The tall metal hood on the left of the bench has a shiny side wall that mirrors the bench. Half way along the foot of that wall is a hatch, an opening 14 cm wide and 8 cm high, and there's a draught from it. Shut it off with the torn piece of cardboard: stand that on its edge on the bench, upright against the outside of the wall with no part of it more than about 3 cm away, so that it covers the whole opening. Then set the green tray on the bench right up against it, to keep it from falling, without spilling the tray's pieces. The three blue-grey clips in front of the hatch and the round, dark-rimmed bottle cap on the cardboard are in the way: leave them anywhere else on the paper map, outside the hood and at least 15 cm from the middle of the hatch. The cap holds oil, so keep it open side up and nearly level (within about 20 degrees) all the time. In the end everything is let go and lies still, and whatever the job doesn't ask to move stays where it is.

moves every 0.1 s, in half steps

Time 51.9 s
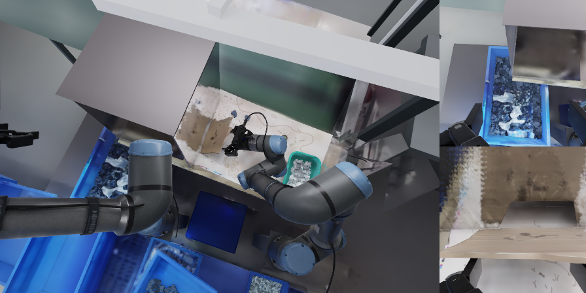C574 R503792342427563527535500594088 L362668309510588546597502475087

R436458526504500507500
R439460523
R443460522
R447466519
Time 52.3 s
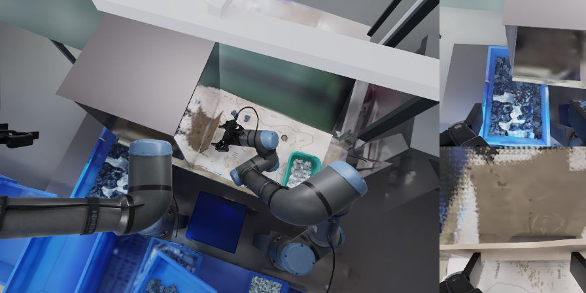C574 R490784347425560528535500594088 L362668309510588546597502475087

R451466518
R461472516
R466474513
R475482509
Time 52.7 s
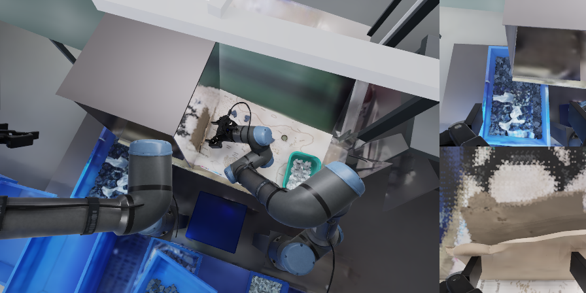C574 R484780349425560528535500594088 L362668309510588546597502475087

R479484508
R487490505
R489490504
R493494504
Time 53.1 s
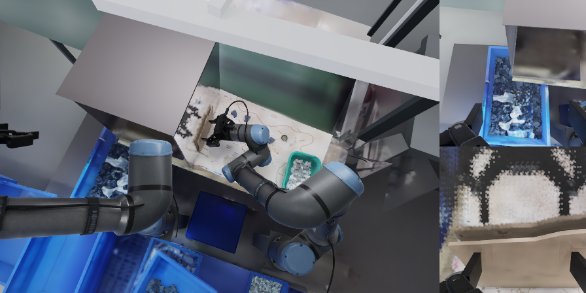C574 R481778350425560528535500594088 L362668309510588546597502475087

R495494503
R498494502
R500496500
R500496500
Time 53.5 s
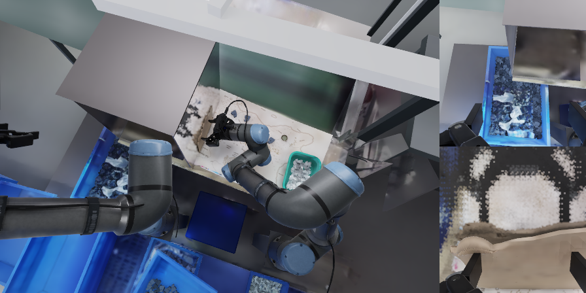C574 R481778351425560528535500594088 L362668309510588546597502475087

hold
hold
hold
hold
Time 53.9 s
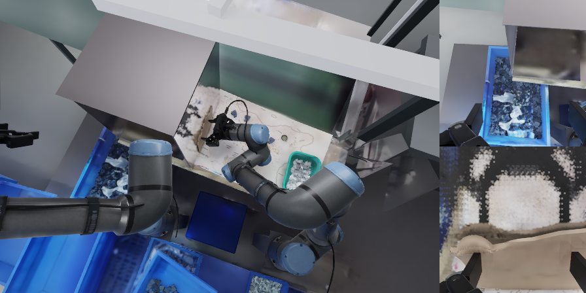C574 R481778351425560528535500594088 L362668309510588546597502475087

hold
hold
R513488495500500500460
R527478490500500500460
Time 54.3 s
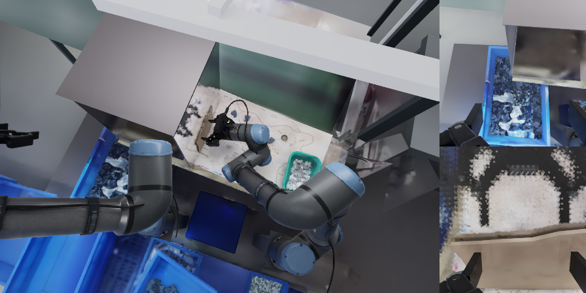C574 R482776350425560528535500594079 L362668309510588546597502475087

R557458478500500500460
R574446472500500500460
R589436467500500500469
R589438467500500498477
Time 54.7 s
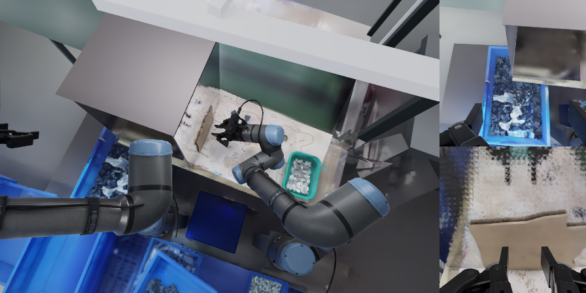C574 R493768346425560528535500594035 L362668309510588546597502475087

R557464478500500498489
R524484489
hold
hold
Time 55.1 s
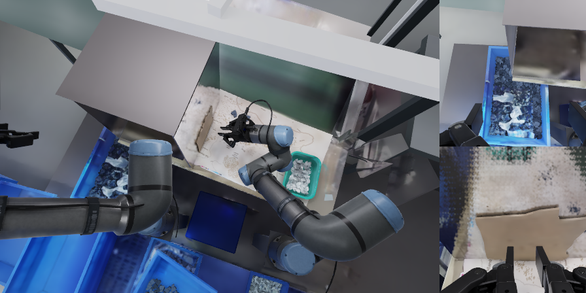C574 R500763343426560528535500594024 L362668309510588546597502475087

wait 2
R519508504496504499500
R571524516485520495500
R648546526471540488500
R724566525458562482500
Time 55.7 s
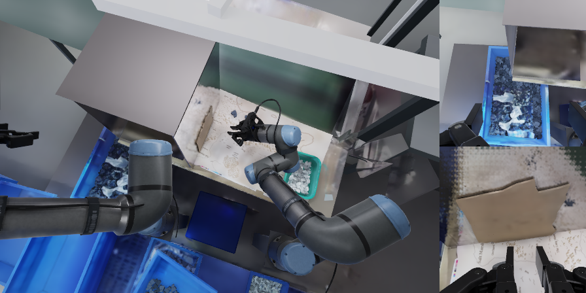C574 R517769346433567532550508586024 L362668309510588546597502475087

R782582501446578478500
R694556492463556487500
R710560460459560488500
R739568422450570488500
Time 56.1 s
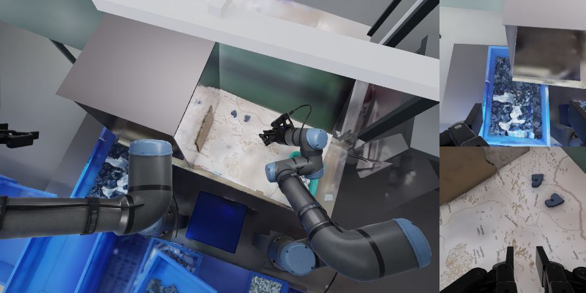C574 R549778345450580534575520563024 L362668309510588546597502475087

R716560427455564489500
R695554398457562489500
R692556364453566489500
R671546377459558490500
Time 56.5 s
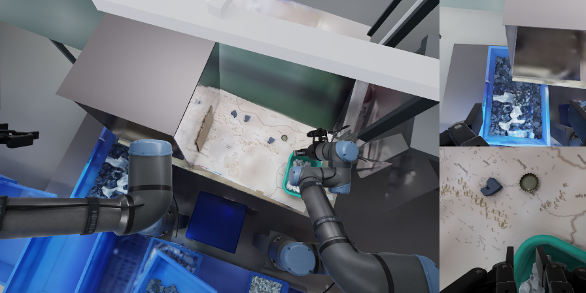C574 R596792322473594522596525509024 L362668309510588546597502475087

R635536372464554493500
R613532366466550495500
R626536341460558494500
R572520395475534497500
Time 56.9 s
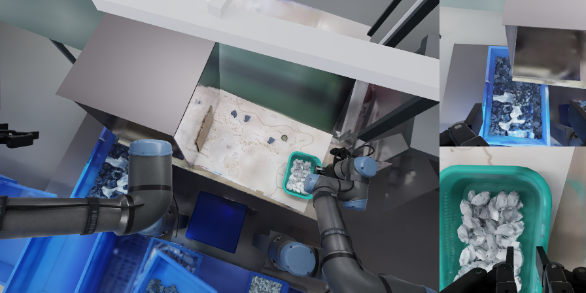C574 R616797301481598510595521476024 L362668309510588546597502475087

R529508453488516500500
R507502486
hold
hold
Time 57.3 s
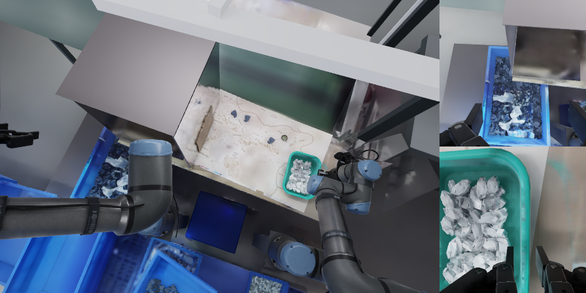C574 R619798295481598506593519469024 L362668309510588546597502475087

hold
R496524503
R487566507500502500500
R483584506500504500500
R486554503
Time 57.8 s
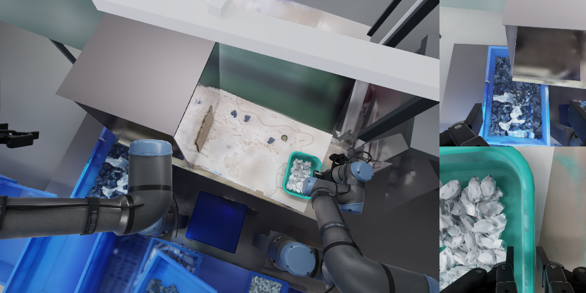C574 R617808296481598506592520467024 L362668309510588546597502475087

R496516499
hold
hold
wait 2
R500500500500500498476
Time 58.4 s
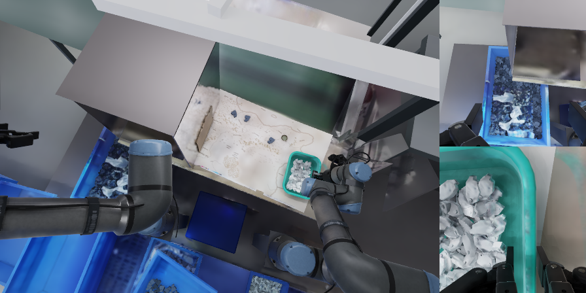C574 R617809296481598506592520467024 L362668309510588546597502475087

R500500500500500500476
R500498500500500500477
R500498500500500500493
R500496502
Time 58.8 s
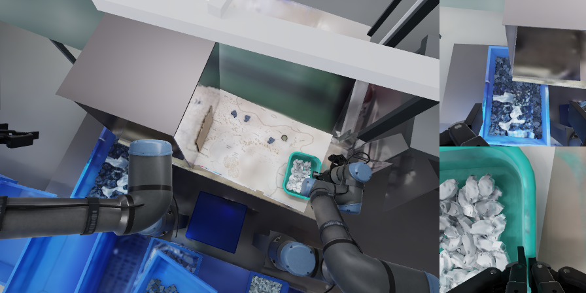C574 R617809295482598506592519467003 L362668309510588546597502475087

R500492502
R498478502
R495464503
R477444515
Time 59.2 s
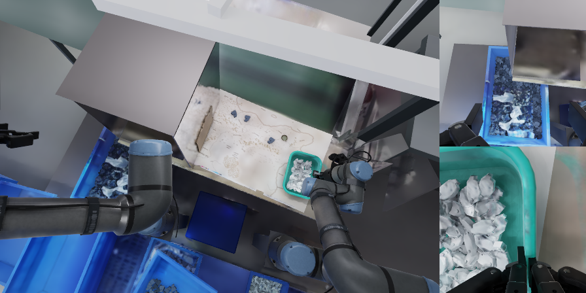C574 R616805296482598506592519467003 L362668309510588546597502475087

R458434523
R465452519
R486478509
hold
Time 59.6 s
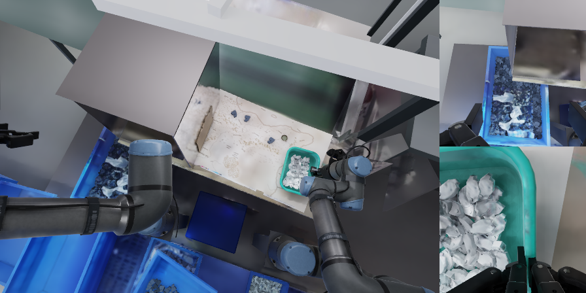C574 R611798298482598506593519467003 L362668309510588546597502475087

hold
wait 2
R492500512
R469500545
R429500592
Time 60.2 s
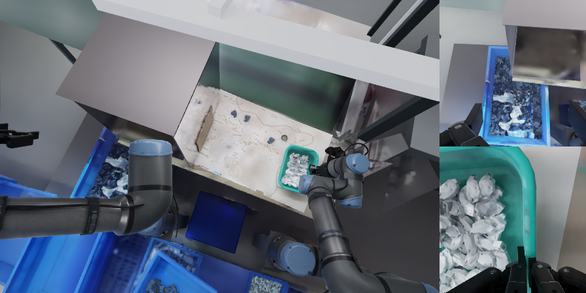C574 R610798301482598506592519467003 L362668309510588546597502475087

R383502635500500498497
R334508657
R290514660
R255520647500502500497
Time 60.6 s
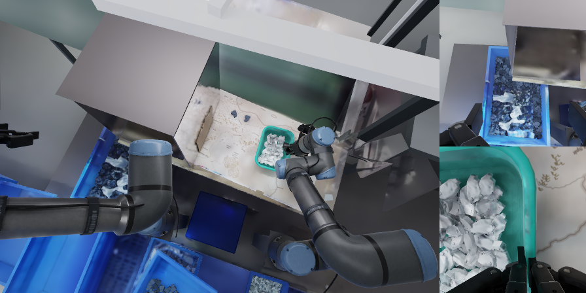C574 R578799330483598506593518467003 L362668309510588546597502475087

R231526621
R228530589502502500497
R250530554502502502497
R297526528
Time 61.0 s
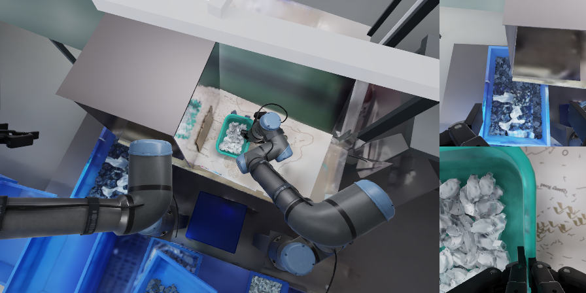C574 R531804345483598507592518466003 L362668309510588546597502475087

R369518511
R442508504
R484502501
hold
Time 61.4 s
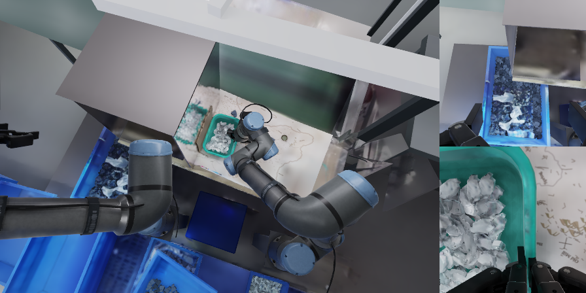C574 R520806346483598507592519465003 L362668309510588546597502475087

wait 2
R494506501
R487516505
R485520505
R489514504
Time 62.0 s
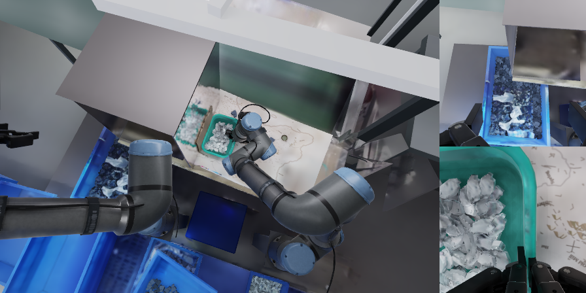C574 R518808347483598507592519465003 L362668309510588546597502475087

R496504503
hold
hold
hold
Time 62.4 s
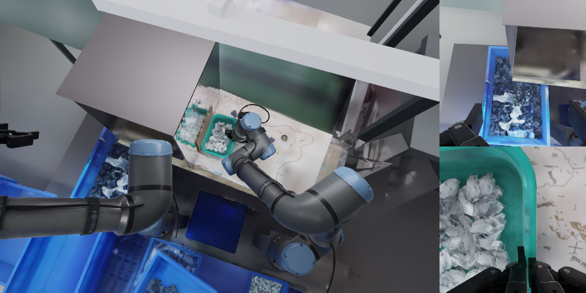C574 R517809347482598507592519465003 L362668309510588546597502475087

R502496500500500500521
R502492500500500500521
R505468497500500500521
R509444496500500500509
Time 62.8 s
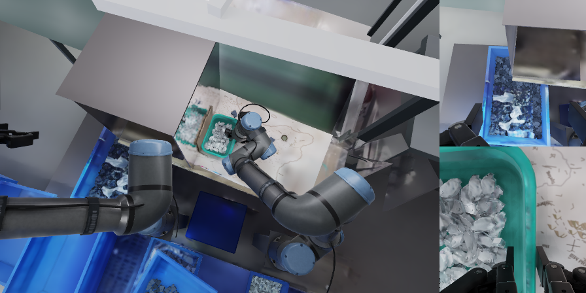C574 R518806347483598507592519465024 L362668309510588546597502475087

R515410495
R519394494
R513424495
R505466497
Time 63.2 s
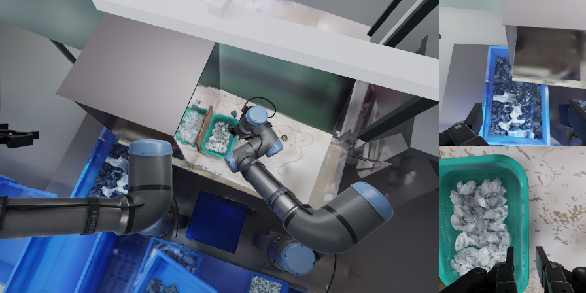C574 R521791346483598507592519465024 L362668309510588546597502475087

hold
hold
hold
hold
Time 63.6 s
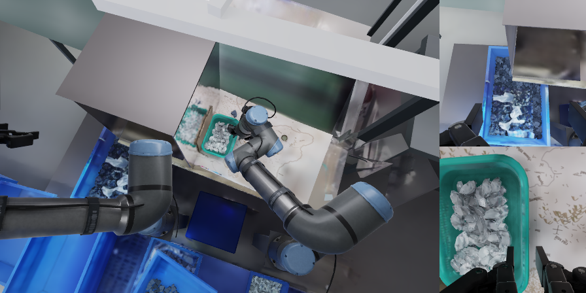C574 R521791346483598507592519465024 L362668309510588546597502475087

hold
hold
hold
hold
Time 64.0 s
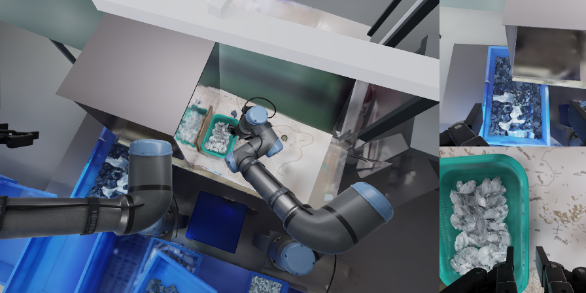C574 R521791346483598507592519465024 L362668309510588546597502475087

hold
hold
hold
hold
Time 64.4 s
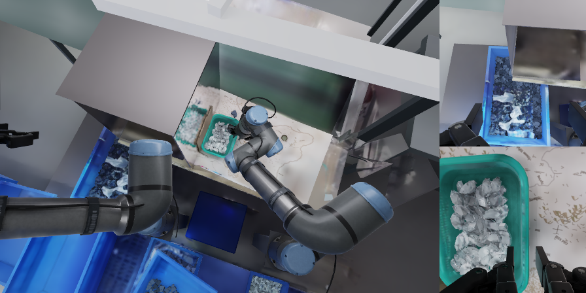C574 R521791346483598507592519465024 L362668309510588546597502475087

done
